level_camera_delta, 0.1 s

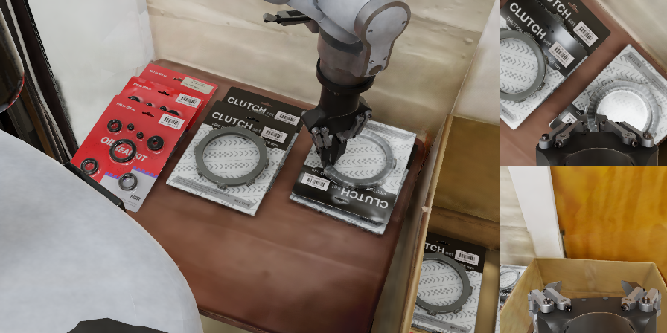R 422 408 222, 21 57 79, 97 0 -26, 90. L 116 696 536, 0 100 0, 92 0 38, 13. Camera 731, 0 80 60, 100 0 0

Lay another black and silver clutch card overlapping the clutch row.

L499473500500500500487
